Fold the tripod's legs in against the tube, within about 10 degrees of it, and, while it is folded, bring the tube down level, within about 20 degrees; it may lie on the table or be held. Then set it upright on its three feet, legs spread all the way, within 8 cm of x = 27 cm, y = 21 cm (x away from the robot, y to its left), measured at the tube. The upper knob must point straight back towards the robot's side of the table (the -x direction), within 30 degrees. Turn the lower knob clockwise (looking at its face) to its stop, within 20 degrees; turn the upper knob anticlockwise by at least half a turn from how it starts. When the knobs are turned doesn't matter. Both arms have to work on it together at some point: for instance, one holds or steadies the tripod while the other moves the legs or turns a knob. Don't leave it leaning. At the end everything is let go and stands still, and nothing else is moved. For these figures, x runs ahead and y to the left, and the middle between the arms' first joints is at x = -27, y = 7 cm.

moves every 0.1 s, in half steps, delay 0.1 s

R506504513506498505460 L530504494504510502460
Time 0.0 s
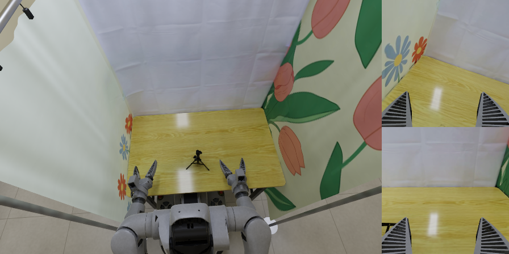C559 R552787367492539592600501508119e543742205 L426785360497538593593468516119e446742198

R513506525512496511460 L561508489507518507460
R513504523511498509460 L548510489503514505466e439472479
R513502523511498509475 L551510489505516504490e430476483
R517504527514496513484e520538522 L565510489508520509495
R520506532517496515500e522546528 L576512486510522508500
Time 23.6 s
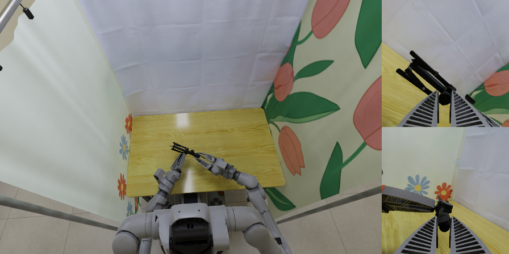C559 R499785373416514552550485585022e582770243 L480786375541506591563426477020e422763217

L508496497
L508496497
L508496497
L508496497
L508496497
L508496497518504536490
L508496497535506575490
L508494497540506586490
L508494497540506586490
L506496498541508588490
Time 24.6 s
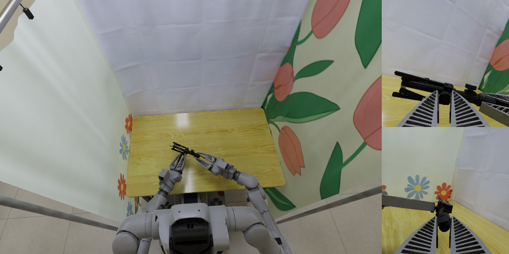C559 R499785373416514552550485585022e581770243 L481786374541507591589474462020e416763219

L504496499541508588490
L503496498542508585490e466496518
L503496498542508585490e470494516
L502494499540506586490
L502494499541506588490
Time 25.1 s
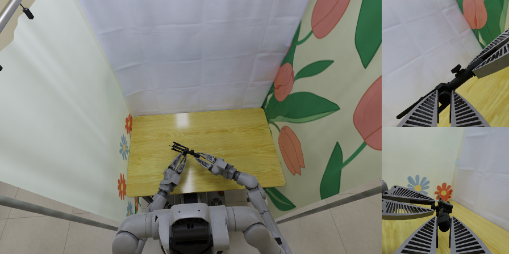C559 R499785373416514552550485585022e581770243 L482787374542506591571560463020e406762224

L500494500541506588490
L500494500542506585490
L498492501532504563490
L499492503522502543490
L499492503519500538490
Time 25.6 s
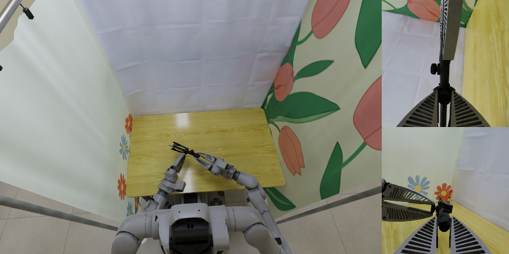C559 R499785373416513552550485585022e581770243 L482788374542507590507599490020e399761229

L499492503519502538490
L498492501519502538490
L500500500500500500490
L500500500500500500490
L500496500507500510490
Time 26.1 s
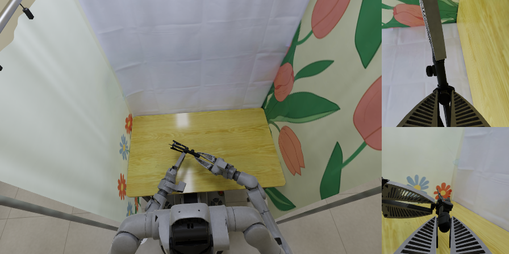C559 R500785374416514552550485585022e581770243 L482787374542506591489599499020e397760230

L500496500503500505490
hold
hold
L489498505
L476500512
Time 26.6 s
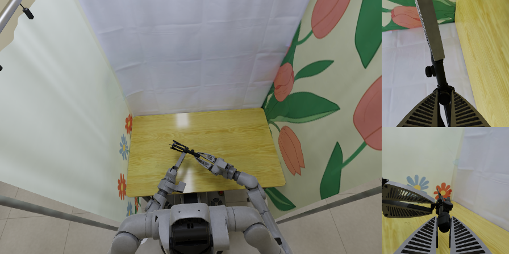C559 R500785374416514552551485585022e581770243 L481787374542506591486599500020e397760231

L471500515
L475500513
L484498509
L489498505
L491498504500500500523
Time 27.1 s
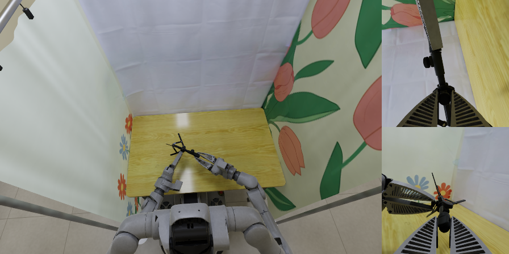C559 R500785374416514552551485585022e581770243 L477787376542506590486599500020e394759232

L491498504500498500523
L491498504501498502519
hold
hold
hold
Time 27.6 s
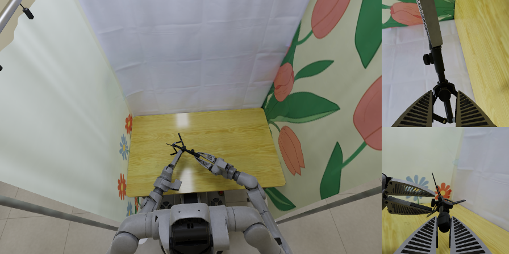C559 R500785374416514553551485585022e581770243 L476787377542506591485599500040e394758231

hold
L496500491499500496500
L495500482498500494500
R499500498541492474490 L503504473494500485500
R500500500580486450490 L513504469490500475500
R496496498592484443490 L525506476491502472500
R496494498588484449490 L535506483492504474500
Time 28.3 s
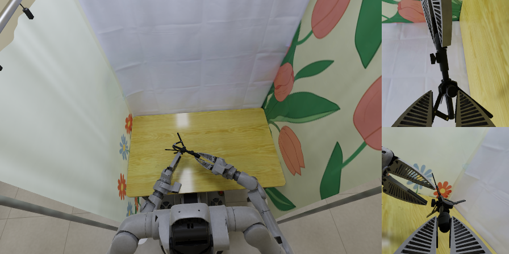C559 R500786373416515553533437570022e582770245 L477787372542504591500600496040e394757229

R497492499556488468490 L524506493494502485500
R499492503545492474490 L522500500495502486500
R501496504550494470490 L523500501494502485500
R499492503545492474490 L522502500495502486500
R499492503537494479490 L519502499496502488500
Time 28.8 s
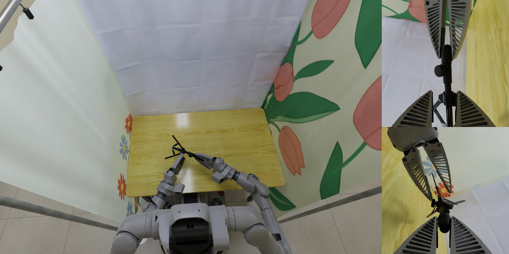C559 R499786372416515552506407537022e581772248 L481788371543503590512599491040e397759228

R501492504525496487490 L514500500499502491500
R499492503532496483490 L514498500499500491500
R502496503545494474490 L517500500496500491500
R498490501548492471490 L516500501496502491500
R497488502545492474490 L514500503496502491500
